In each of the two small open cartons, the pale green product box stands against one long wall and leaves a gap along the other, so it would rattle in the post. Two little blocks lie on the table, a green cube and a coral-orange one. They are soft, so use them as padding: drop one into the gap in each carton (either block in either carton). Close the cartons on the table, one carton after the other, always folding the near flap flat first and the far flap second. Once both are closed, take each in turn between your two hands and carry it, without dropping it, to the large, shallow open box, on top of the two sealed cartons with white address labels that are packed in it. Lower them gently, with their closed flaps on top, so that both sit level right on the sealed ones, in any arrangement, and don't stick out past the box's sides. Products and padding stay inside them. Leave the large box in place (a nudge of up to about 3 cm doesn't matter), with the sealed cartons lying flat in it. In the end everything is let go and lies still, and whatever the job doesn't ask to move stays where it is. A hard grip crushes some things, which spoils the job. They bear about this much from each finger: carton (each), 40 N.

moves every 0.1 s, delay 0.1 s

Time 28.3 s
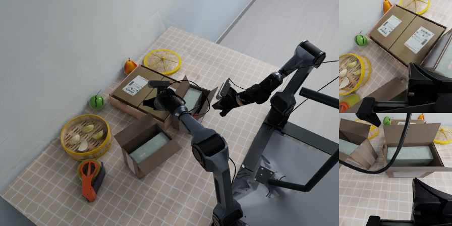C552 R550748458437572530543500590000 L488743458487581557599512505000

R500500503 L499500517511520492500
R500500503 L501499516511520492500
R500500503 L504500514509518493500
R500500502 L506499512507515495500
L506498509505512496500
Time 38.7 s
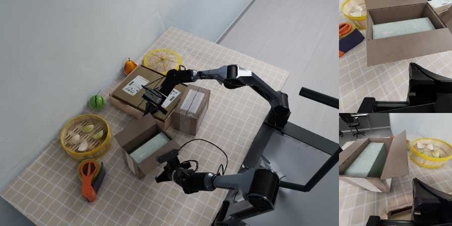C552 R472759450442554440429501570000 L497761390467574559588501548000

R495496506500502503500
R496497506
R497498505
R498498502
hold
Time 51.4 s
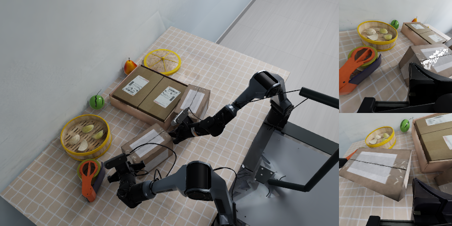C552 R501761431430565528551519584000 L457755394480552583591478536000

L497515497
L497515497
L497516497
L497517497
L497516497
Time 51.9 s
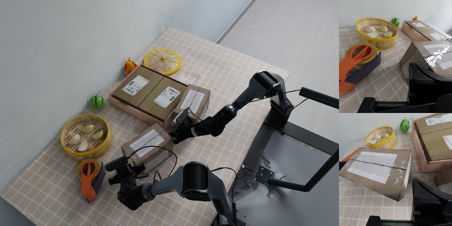C552 R501761431430565528551519584000 L457758393480552583591478536000

L497513498
L497510498
L497508498
L498508498
L498508498
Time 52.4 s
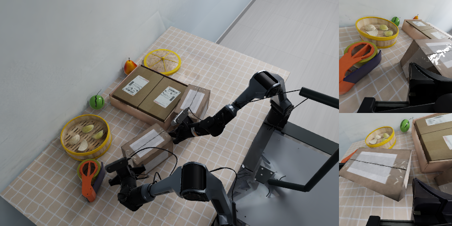C552 R501761431430565528551519584000 L457760393480552583591479536000

L498507499
L498504499
hold
hold
hold
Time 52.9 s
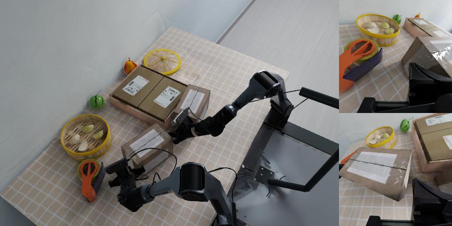C552 R501761431430565528551519584000 L456762393479553582590478537000

hold
R498499498 L502500502
R497499497 L504500503
R494498495 L508500506
R491496493 L512499509500501500500
R490494488498499502500 L517496514501503500500
R490492484497498503500 L519493517502505500500
R490490479495496503500 L521491519504507499500
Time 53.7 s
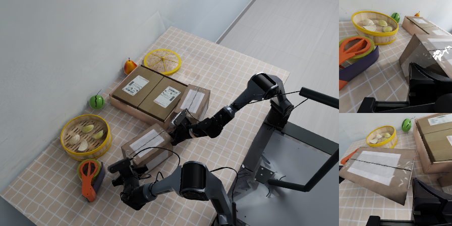C552 R499762429429565528550519584000 L460763395481553582590477536000

R490488474494494504500 L523489520505508498500
R491487472493492504500 L525488521506510498500
R490485467492490506500 L530487524507512497500
R489482465492489506500 L531484525508512497500
R489479464491488506500 L533481526508513497500
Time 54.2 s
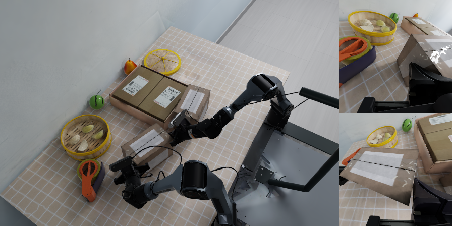C552 R498762428430566528551519584000 L461763396481553583590476537000

R487469466492487507500 L533472527508512496500
R485460468492485508500 L533464527508512496500
R480445472493483510500 L532453529507510496500
R476430475493481512500 L531446531506510496500
R478437471493482512500 L532457530506511497500
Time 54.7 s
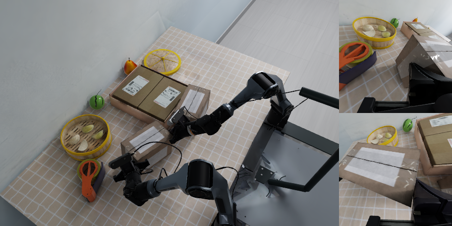C552 R496756431430567525548518586000 L460753397477551583588475540000

R477434474493481513500 L532457532505510496500
R475431476494480513500 L532455533504509496500
R473427484494479514500 L531452540504508496500
R473426490495479515500 L531452545504508496500
R476436496495482515500 L533463553505509496500
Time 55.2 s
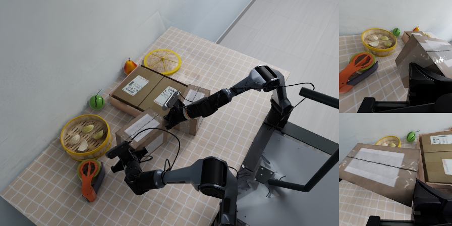C552 R491741439427566519539518590000 L458739402470551581585475547000

R478445499496484514500 L534472557504510496500
R482454490495485514500 L535479552504511497500
R483460491495486514500 L535483554504511497500
R484465495495488514500 L535485558505512497500
R486468495495489513500 L535486558505512497500
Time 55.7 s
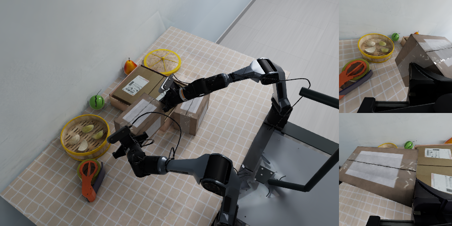C552 R487735454426565516534516593000 L458735414467551580582474551000

R487472498495489512500 L536488560505512497500
R487474501495490512500 L536489562505512497500
R487474499496490512500 L535488560505512497500
R487475501496491511500 L535487561505511497500
R487476504496491510500 L535486562505511497500
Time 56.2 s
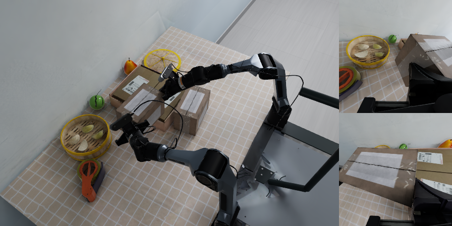C552 R487736468426566514533516593000 L459736428466550580581473551000

R487477501496491510500 L535485559505511498500
R486478503496492510500 L534485560505510498500
R485478505497492509500 L533485561504509499500
R484478502497492509500 L533486558504509499500
R482478505497493509500 L533486560504508499500
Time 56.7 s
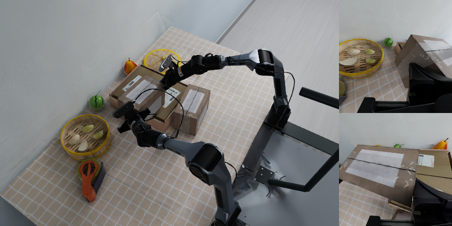C552 R487737484427567511530517594000 L459736443465549580581473553000

R482479507497493509500 L532485562504507499500
R483479505497493509500 L532485559504507499500
R483479506497493509500 L532485560504507499500
R482479508497493508500 L532484562504506499500
R482479504497493508500 L532485559504506499500
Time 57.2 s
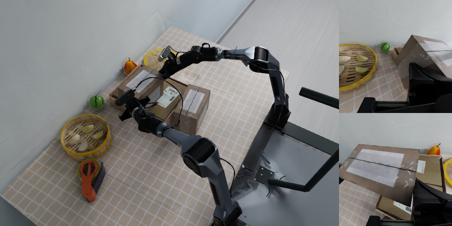C552 R485737499425566508528519594000 L457735458461546579579472555000

R482479506497493508500 L533484560504506499500
R482479504496493507500 L533484558504506500500
R482479501496493507500 L534485556504506500500
R484480489496493506500 L535486545503507500500
R485481483497493506500 L535486540502507499500
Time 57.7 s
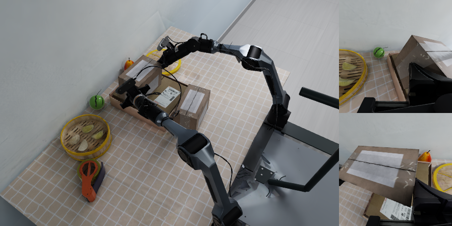C552 R483736515423564507526521594000 L457734473459544580578471556000

R484481480497493506500 L534486538502507499500
R484481479496493506500 L534485538503507499500
R485481478496493505500 L535485536503507500500
R486481475496493505500 L536485533503507500500
R486481472497493505500 L536485530503507500500
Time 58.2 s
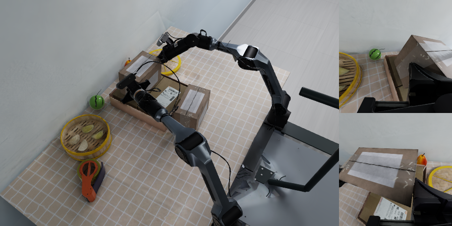C552 R482736521423563507526521594000 L457735479460545580578471556000

R485482471497493505500 L535484530503506500500
R485482471496493505500 L535483530503506500500
R485482471496493505500 L535482531504506500500
R486482469496493505500 L535481529504507501500
R486482466496493505500 L534481526504506501500
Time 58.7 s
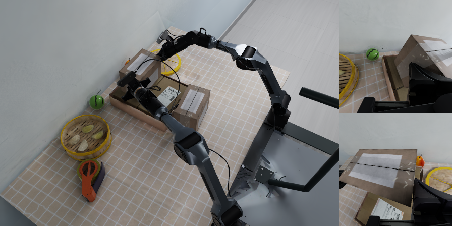C552 R482736525423563507526521594000 L457736482460546580578470556000

R486483463496492505500 L534480524504506501500
R485483462496492505500 L534480522504506501500
R486483462496492505500 L534479522505506501500
R486484462496493505500 L533478522505506501500
R486484462496493505500 L533478522505506501500
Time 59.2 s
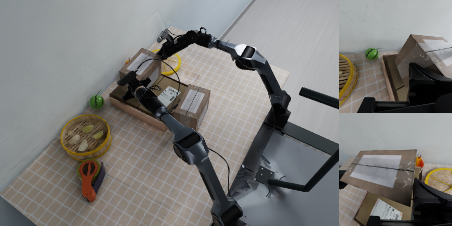C552 R482735525422563507525521594000 L457736483460547579578471556000

R486484462496493504500 L533478522505506501500
R486484461496493504500 L533478522505506501500
R487486461496494504500 L533481522505506501500
R487489461496494504500 L534483522505506501500
R489495461495495503500 L534489522504507500500
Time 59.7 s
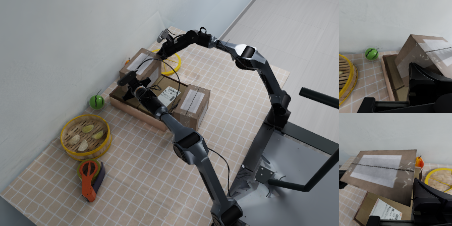C552 R482736525422563507525521594000 L457737483461547579578471556000

R490500461495495502500 L534494522504507499500
R489501462496495502500 L533496522504507499500
R488500462496495503500 L532495522505507499500
R487494461497495504500 L531490522505506500500
R485491461497494505500 L530487521506505501500
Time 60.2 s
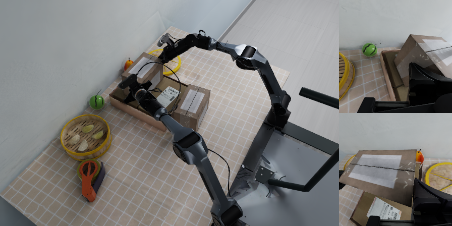C552 R484743526425566507529522593000 L459743483465550579579470554000

R484489461497494505500 L529486521506505501500
R485490461497493505500 L529485521506505501500
R485494462497494504500 L530487521505505501500
R485496462497494504500 L530490521505505501500
R486496462497494503500 L530490521505505501500
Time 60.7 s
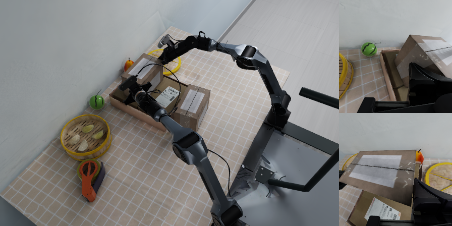C552 R484744526424564508528521594000 L458744483464548580578469554000

R486496461496493503500 L531490520504506500500
R486497461496493502500 L532491520503506500500
R487497461496493502500 L533491520502506500500
R487497461496493502500 L533490520502506500500
R487497461496493502500 L533491520502506500500
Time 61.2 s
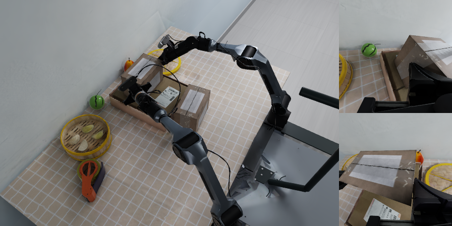C552 R483744526423563509528521594000 L458744484463546581578469554000

R487497461496493502500 L533491520502506500500
R487497461496493501500 L533490520502506500500
R487497461496493501500 L533490520502506500500
R487497461495494501500 L533490520502506500500
R487497461496494501500 L533490520502506500500
R488497464496494501500 L530491518502505500500
R489497468497494501500 L526491516502505500500
R493498476497496501500 L518491511502503500500
R496499484498497500500 L510492506502501500500
R499499493498498500500 L502492499
R503499501498499500500 L494492492502499500500
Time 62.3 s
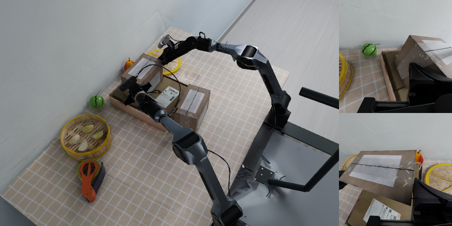C552 R483744526423563509528521594000 L458744484463546581578468554000

R510500507 L495493484500498500500
R516499513 L496492477499497500500
R524501509497498502500 L508491473497495500500
R529499505497496503500 L520490473496494500500
R525496500498496504500 L522490479496495500500
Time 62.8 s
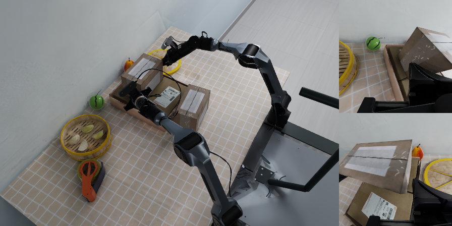C552 R491748527425566503524524594000 L460748475463553577574467558000

R525496493498496505500 L529492482495496500500
R527498487497495505500 L532494482495496500500
R530500485497495505500 L536496480495495499500
R520497492499497504500 L524493488497497501500
R521497491499497504500 L524493487498497501500
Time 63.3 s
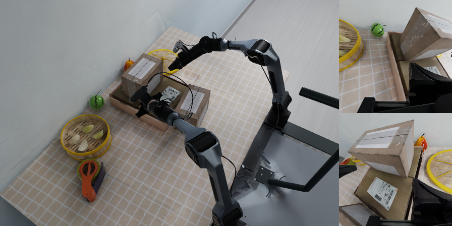C552 R503751522423564494516528595000 L473750466461562568569471566000

R525498487498496504500 L526494484498496501500
R532501484498495504500 L533497479498496500500
R522498489498497503500 L524493487
R522497488498497504500 L524494487500498501500
R525498486498497504500 L527495485500498501500
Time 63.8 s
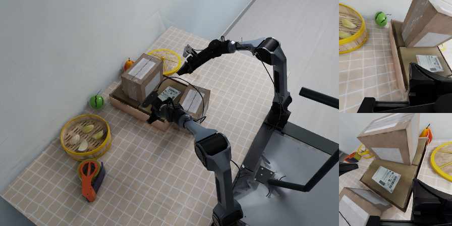C552 R513754516423563488511531595000 L483753459460567562565473571000

R532500482498495505500 L534498481500497501500
R522497488498497504500 L525496488
R521498487498497505500 L525498489501499501500
R524499485498497505500 L528500488501499501500
R529502481497495506500 L535503484501499500500
